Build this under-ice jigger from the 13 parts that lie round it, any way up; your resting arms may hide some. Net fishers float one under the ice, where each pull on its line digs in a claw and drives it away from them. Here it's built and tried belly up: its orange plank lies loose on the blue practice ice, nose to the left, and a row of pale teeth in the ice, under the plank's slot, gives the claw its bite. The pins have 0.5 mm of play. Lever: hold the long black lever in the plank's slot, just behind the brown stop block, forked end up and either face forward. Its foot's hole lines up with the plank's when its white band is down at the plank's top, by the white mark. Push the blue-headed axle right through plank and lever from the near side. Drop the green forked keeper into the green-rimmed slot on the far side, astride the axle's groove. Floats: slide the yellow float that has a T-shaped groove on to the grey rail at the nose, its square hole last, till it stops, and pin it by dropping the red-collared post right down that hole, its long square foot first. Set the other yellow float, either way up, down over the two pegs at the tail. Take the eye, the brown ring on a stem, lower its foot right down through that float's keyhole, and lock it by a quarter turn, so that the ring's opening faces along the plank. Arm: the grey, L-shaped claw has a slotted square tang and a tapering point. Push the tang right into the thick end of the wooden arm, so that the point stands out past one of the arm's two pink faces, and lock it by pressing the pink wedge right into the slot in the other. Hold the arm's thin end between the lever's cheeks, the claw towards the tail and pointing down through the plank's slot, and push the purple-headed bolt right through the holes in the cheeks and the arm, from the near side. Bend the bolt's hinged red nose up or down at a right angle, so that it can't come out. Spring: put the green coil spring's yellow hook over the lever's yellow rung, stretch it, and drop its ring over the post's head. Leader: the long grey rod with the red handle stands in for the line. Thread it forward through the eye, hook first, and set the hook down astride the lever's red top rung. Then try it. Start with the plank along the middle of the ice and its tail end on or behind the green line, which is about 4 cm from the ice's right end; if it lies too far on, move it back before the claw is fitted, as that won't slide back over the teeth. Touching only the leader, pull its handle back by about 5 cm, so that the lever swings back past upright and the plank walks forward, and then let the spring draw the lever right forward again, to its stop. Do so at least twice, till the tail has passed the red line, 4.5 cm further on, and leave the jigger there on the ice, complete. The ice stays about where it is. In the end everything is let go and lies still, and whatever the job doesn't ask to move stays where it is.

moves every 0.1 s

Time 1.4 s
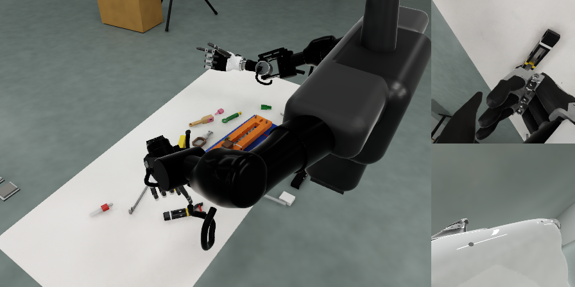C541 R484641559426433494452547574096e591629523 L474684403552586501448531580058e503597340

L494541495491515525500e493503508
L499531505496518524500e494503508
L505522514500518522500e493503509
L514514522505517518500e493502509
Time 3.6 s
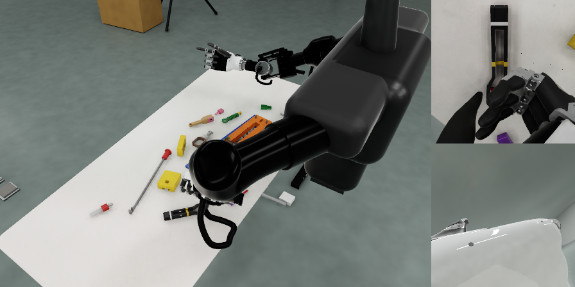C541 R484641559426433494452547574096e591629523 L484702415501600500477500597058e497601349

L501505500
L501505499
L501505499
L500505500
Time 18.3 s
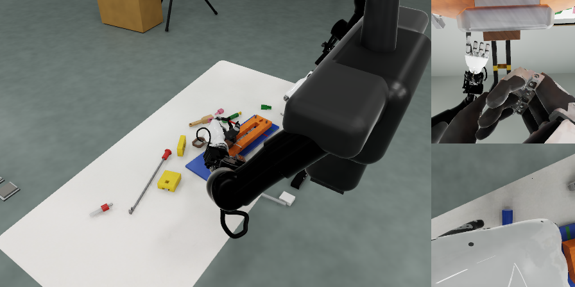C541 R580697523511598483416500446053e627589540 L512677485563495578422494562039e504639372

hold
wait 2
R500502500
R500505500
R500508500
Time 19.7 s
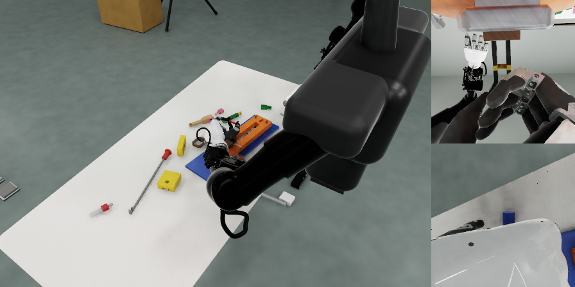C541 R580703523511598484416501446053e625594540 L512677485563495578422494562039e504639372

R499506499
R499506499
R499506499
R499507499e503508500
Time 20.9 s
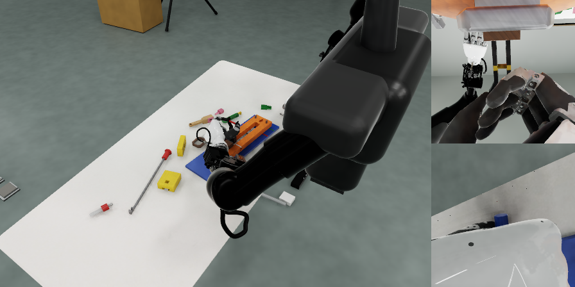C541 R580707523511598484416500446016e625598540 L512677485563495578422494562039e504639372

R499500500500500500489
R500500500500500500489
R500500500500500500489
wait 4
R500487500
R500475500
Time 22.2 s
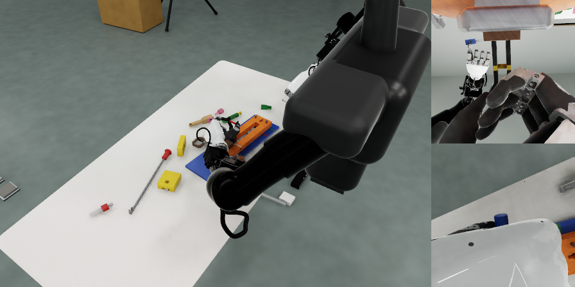C541 R580689523511598484416500446016e635585538 L512677485563495578422494562039e504639372

hold
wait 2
R489499494499499503490e497503501
R463497478497499509490e488514505
R434493455492500517490e479528507
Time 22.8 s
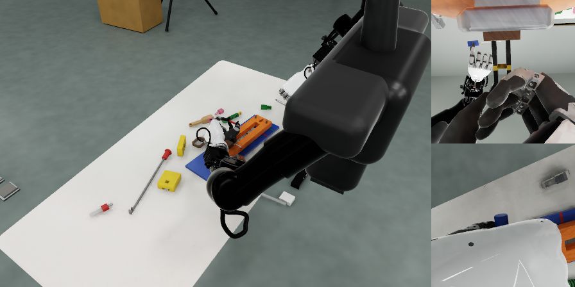C541 R569688518501598481416491446016e632589539 L512677485563495578422494562039e504639372

R419485437486502522490e475540506
R421477432482505523490e477546503
R436472441482507519490e483543499
R461479461487505512490e490529497
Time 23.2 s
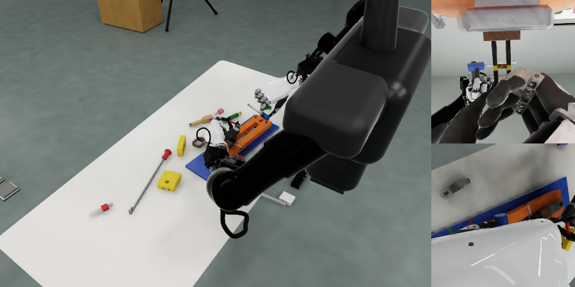C541 R540679495471588462421456458016e624604540 L512677485563495578422494562039e504639372

R486492483494502505490e496513498
R498499496
hold
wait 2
R502507484498497498490e491505499
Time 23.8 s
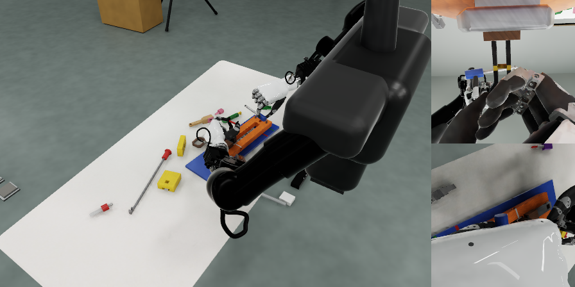C541 R538678491469586459421453460016e622608539 L512677485563495578422494562039e504639372

R509522450494489496490e472515497
R517530425492482494490e458522493
R518524435494484495490e463518492
R508510469497492498490e482508495
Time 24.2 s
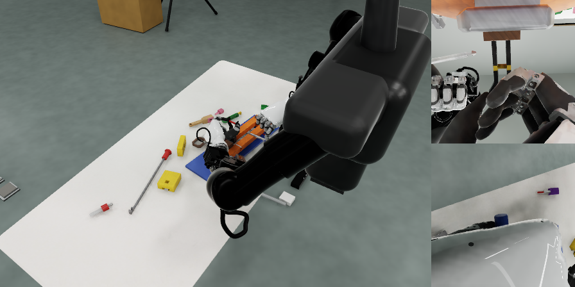C541 R544687468484583447427454450016e610614537 L512677485563495578422494562039e504639372

R501502493
hold
hold
hold
R498505497501500499490e493501498
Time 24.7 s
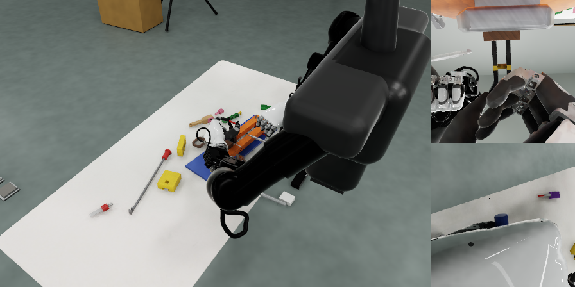C541 R544688467485583447427454449016e608614536 L512677485563495578422494562039e504639372

R496518490505500498490e477505493
R494533484510498497490e458507486
R493537482514496498490e448506479
R492533486515495501490e452503476
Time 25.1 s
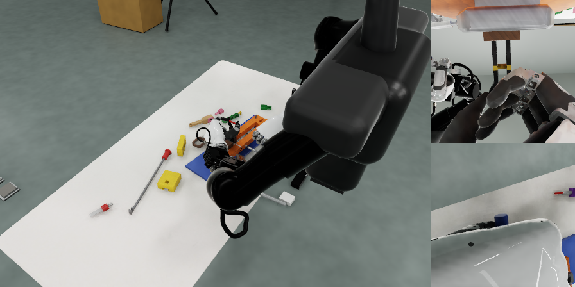C541 R541700463487591460426465442016e594616531 L512677485563495578422494562039e504639372

R495520491511495502490e468502482
R498508496505497501490e486500492
R500502499
hold
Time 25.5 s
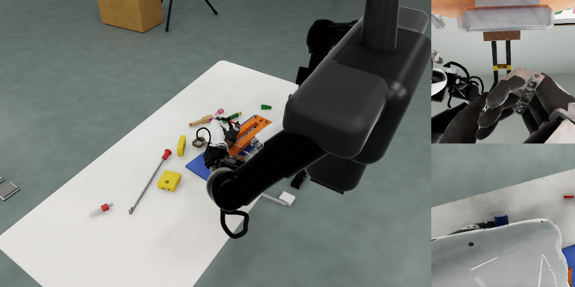C541 R540704461488593466429468437016e587616528 L512677485563495578422494562039e504639372

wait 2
R498501502
R496500503
R496499504
R495499504
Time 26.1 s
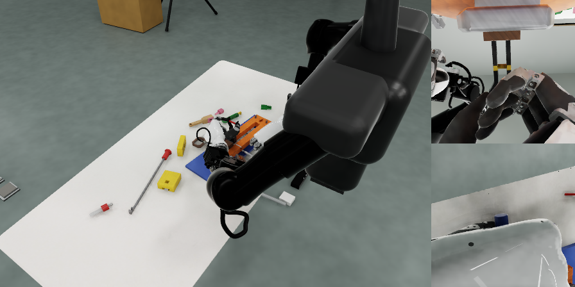C541 R539704462488593466429468437016e587616528 L512677485563495578422494562039e504639372

R495500505
R495499505e506502503
R495499505e506502503
R495500506501501499490
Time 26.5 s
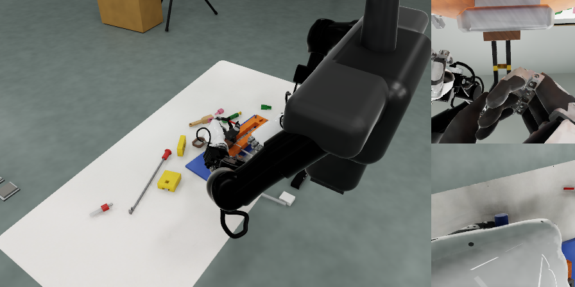C541 R537704464488593466429468437016e588616528 L512677485563495578422494562039e504639372

R495500505
R494500506
R495500505
R494499505
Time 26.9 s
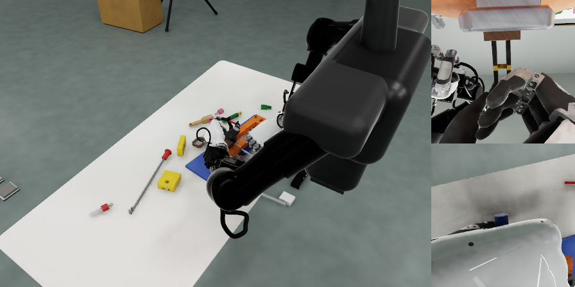C541 R535704466488594467429469437016e588615528 L512677485563495578422494562039e504639372

R494499506
R495498505
R495499505
R493499506
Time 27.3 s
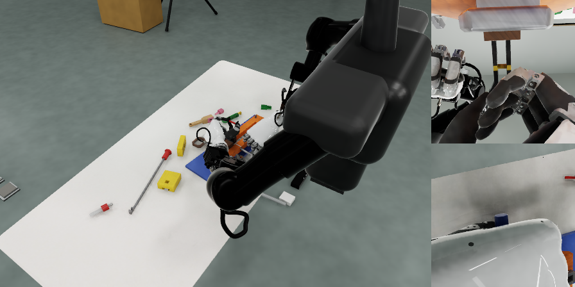C541 R533704467489594467429469437016e587615528 L512677485563495578422494562039e504639372

R493499505
R494499504e504503502
R494499505e505503502
R495499506
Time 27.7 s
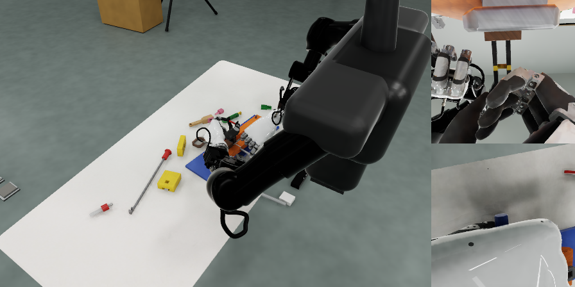C541 R532703469489594467429469437016e588615529 L511677485562495578422494562039e504639372

R494499506
R493499506
R493499506
R494500506
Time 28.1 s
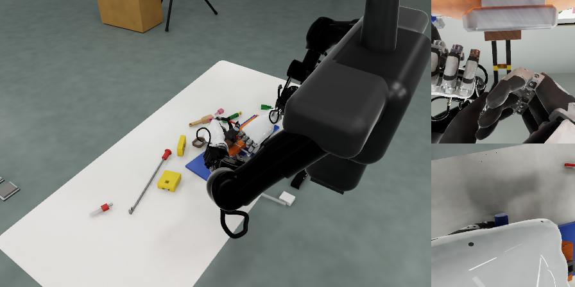C541 R530703471489594467429469437016e588615529 L511677485563495578422494562039e504639373

R494500505
R494500505e505504501
R496500503e506504502
R497499503
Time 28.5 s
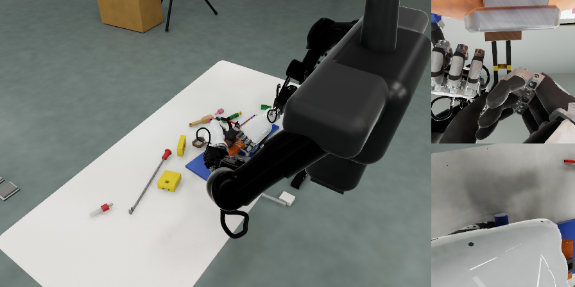C541 R528704471489594466429469437016e589616529 L511677485562495578422494562039e504639373

R500500500500500500490
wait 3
R499500500500500500514
R499500500500500500513
R500500501500500500508
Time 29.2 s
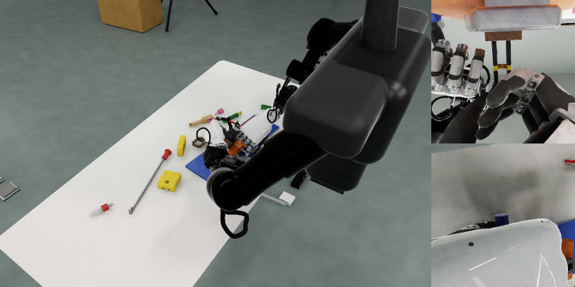C541 R528704471489594467429469437018e589616529 L511677485562495578422494562039e504639373

hold
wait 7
R504500496503500503500
R507501493506500506500
R509502491505500505500
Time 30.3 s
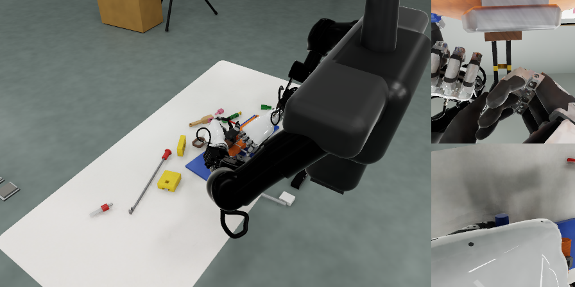C541 R529704471483594472430468436018e589617529 L512677485563495578422494562039e504639373

R507502492
R506502494502499501500e493498497
R506501494504499503500e492498496
R507501492504499504500
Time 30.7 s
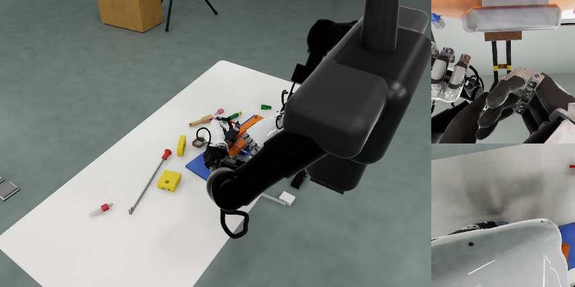C541 R531704469479595476432468434018e588617528 L512677485563495578422494562039e504639373

R508502492504499503500
R508502492503499502500
R505501495
R503502498
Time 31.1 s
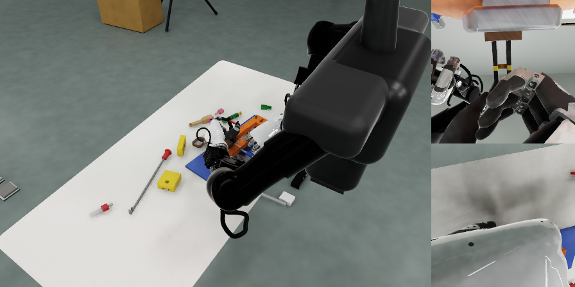C541 R533704467476595479433468433018e588618528 L512677485563495578422494562039e504639373

R502501499
R502501499
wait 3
R500500500500500500479
R500500500500500500479
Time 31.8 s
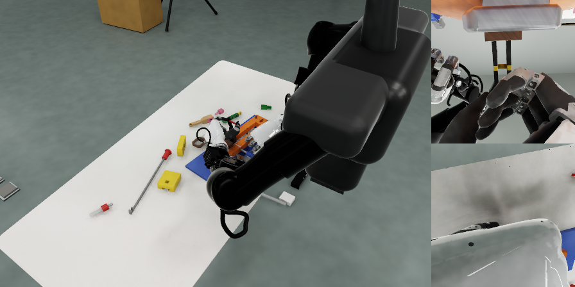C541 R533704467476595479433469433004e588618527 L512677485563495578422494562039e504639373

hold
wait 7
R498500502
R496500503
R495500505
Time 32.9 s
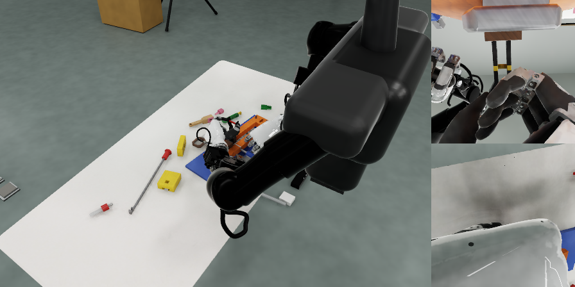C541 R533705467477595479433469432000e588618527 L512677485563495578422494562039e504639373

R494499505
R493499505
R492499506
R491499508
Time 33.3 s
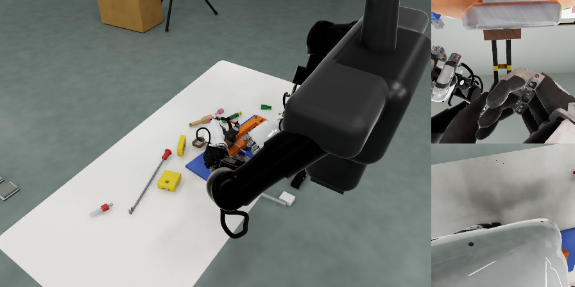C541 R532705468478595478434469432000e588618527 L511677485562495578422494562039e504639373

R500500500500500500500
R500500500
hold
hold
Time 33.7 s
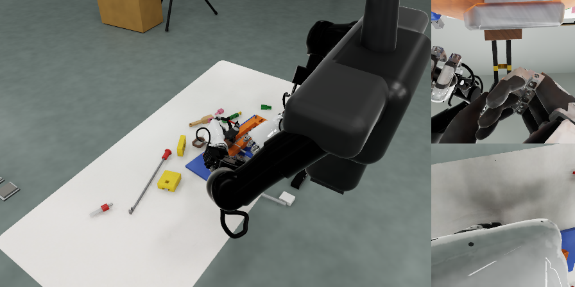C541 R532705468478595478434469432000e588618527 L511677485562495578422494562039e503639373

hold
R500500500
R502500499
L505500504496501503490
L508501508493500506490
L509500511492500508490
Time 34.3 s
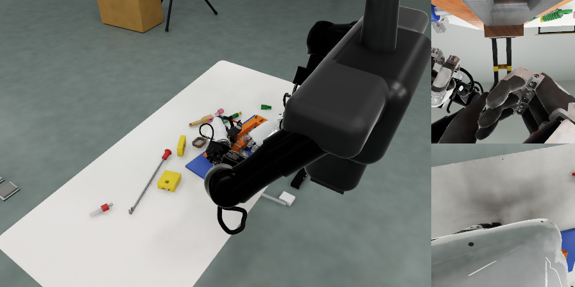C541 R532705467478595478434469432000e588618527 L514677487563503578422494563039e502637374

L506500508494500505490
Re495497498 L506500508494500505490
Re494496498 L508502510493500507490
L509502512492500507490e498498512
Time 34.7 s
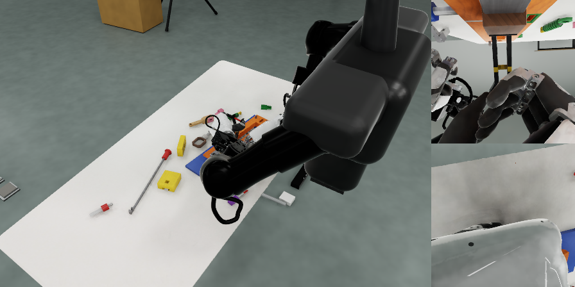C541 R533705467478595479434469432000e587617527 L517678490562517577423493563039e500634378

L507501509495500505490e501502507
L507503508495500505490
L508504510493500506490
L509505511492500507490
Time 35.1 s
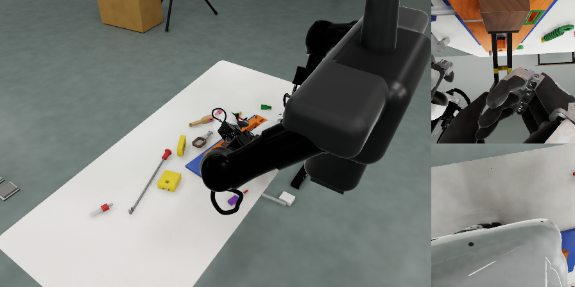C541 R532705467478595478434469432000e586617527 L520680494560530574424493564039e499634383

L506503508494500505490
L506504508494500505490e503503511
L507506509493500506490e504504513
L507507509494500505490
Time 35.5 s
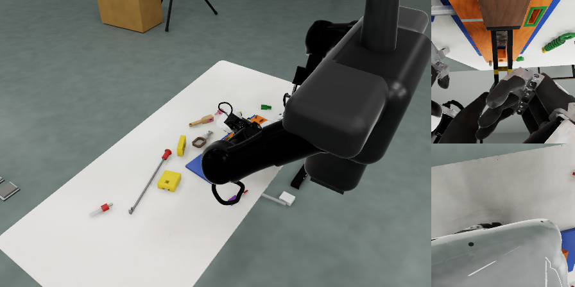C541 R532705467477595478434469432000e586617527 L522682497557542571424493565039e500634388

L506506508494500505490
L505505507495500505490
L504505506495500505490
L504505506495500505490
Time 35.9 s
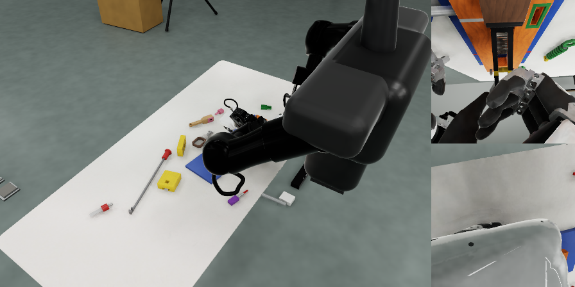C541 R532705467477595478434469432000e586617527 L524685499554551567425493566039e500633394

L504505506496500504490
L503504505497500503490
L502503504497500503490
L502502504497500503490
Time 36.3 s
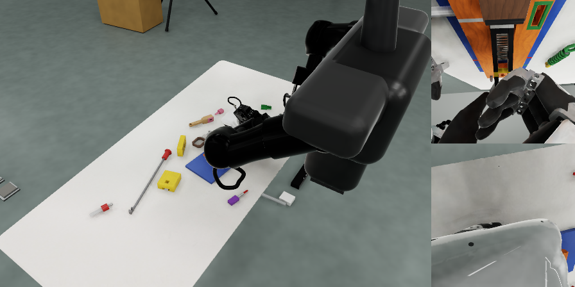C541 R532705467478595478434469432000e586617527 L526687500551557564426493566039e501632398

L502503504498499502490
L501503504498499502490
L501502503498500502490
L501502503498500502490
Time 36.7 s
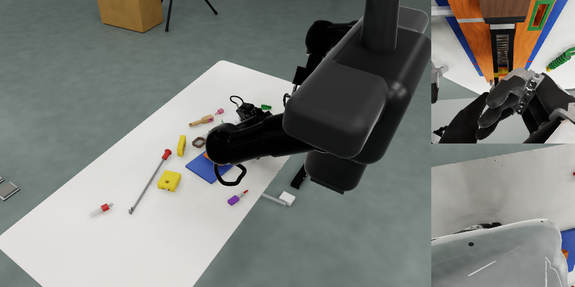C541 R532705467478595478434469432000e586617527 L526688501549561562426493567039e502631402

L501502503498500502490e498483517
L501502504498499502490
L500500505498500503490
L500499505498500503490
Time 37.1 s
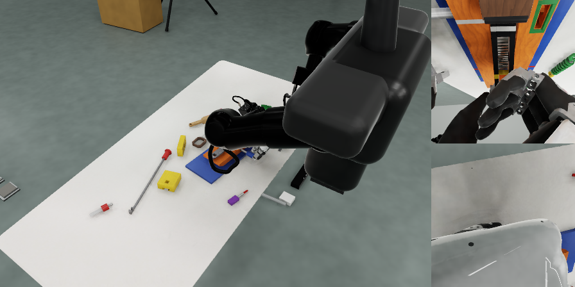C541 R533705467478595478434469432000e586617527 L527690501548565559426493567039e501624408

L500499505
L500499505499500503490
L500501504498499503490
L500498506
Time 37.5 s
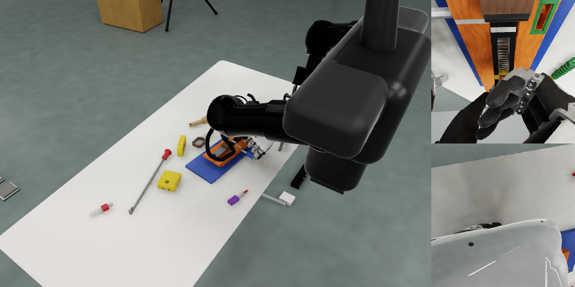C541 R533705467478595478434469432000e586617527 L528692502545568557426493567039e503619414

L500497505e502498504
L499497503
L499497503
L499497503
L499497503
L499498502
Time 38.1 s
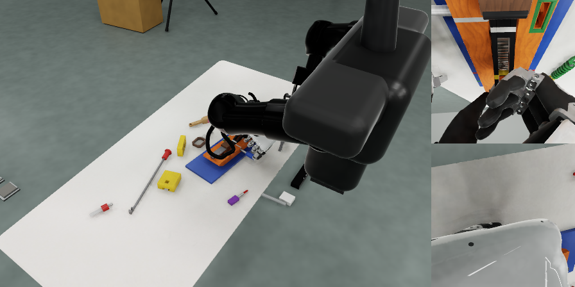C541 R532705467478595478434469432000e586617527 L528691502545569557426493567039e503618415

L499498502
L500498501
L500499501
hold
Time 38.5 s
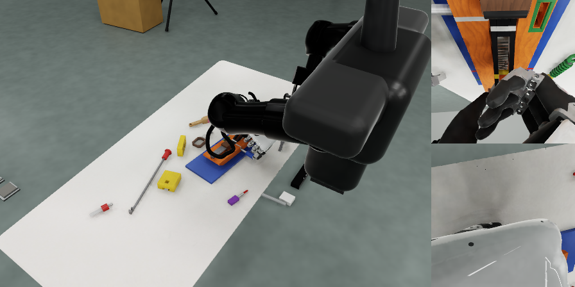C541 R532705467478595478434469432000e586617527 L528691503545568558426493566039e503618415

hold
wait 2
L500501500500500500526
L500500500500500500526
L500500499500500500520
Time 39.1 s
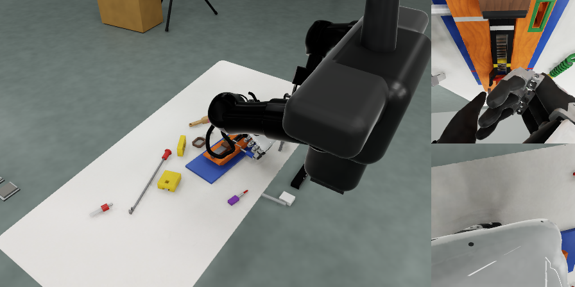C541 R532705467478595478434469432000e586617527 L528691503545568558426492566051e503618415

L500500499500500500505
hold
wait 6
L496498496
L493496492
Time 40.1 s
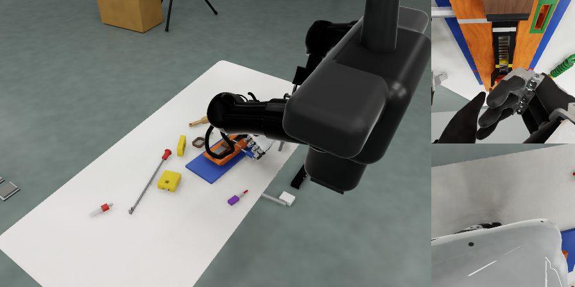C541 R532705467478595478434469432000e586617527 L527690502545568558426493567052e502617414

L490494490
L490493490
L491495492
L490482491498501501500
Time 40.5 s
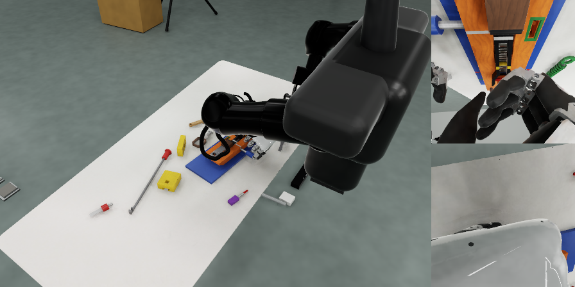C541 R532705467478595478434469432000e586617527 L524688497545568557426493567052e499613411

L488467488497501502500
L478464483494503506495
L471468479491505509495
L475484483493504507491
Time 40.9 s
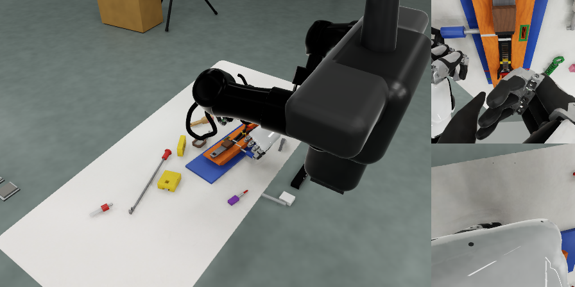C541 R532705467478595478434469432000e586617527 L517677490543577547430496571051e495597408

L484497491496502504492
L491507491496501503500e504486505
L491508492496501503500e505484508
L494502497498503503500
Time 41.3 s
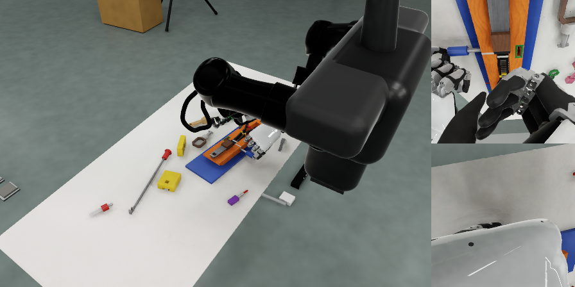C541 R532705467478595478434469432000e586617527 L512679485540582542431497573046e496592408

L494505495497503502500
L494506494497502502500
L495506497e505493507
L497508498e506494509
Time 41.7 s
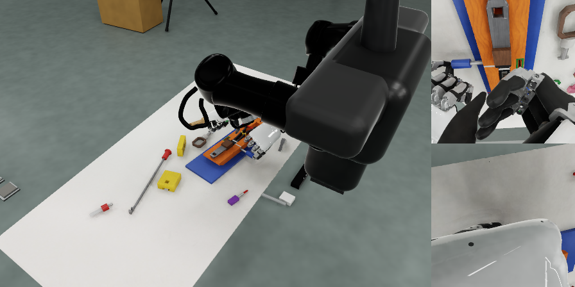C541 R532705467478595478434469432000e586617527 L509683483539584538432498574046e496591408

L500505502500501501500
L500507500
L500507499499501500500
L501507499
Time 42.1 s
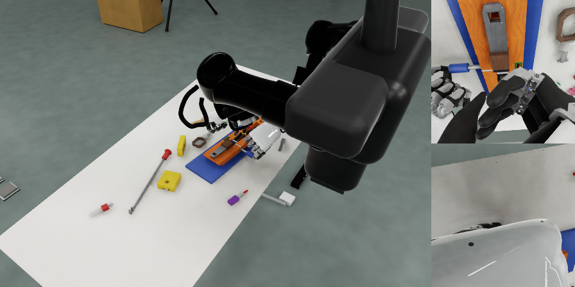C541 R532705467478595478434469432000e586617527 L508685483538584537433498574046e497591410

L501507499499501501500
L501507499
L501505499
L500505499
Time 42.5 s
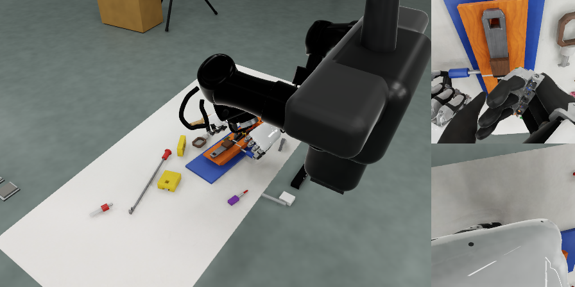C541 R532705467478595478434469432000e586617527 L508687482538585537433497575046e497592411

L500505500499500500500
L501505500e503500505
L502505499
L501503501
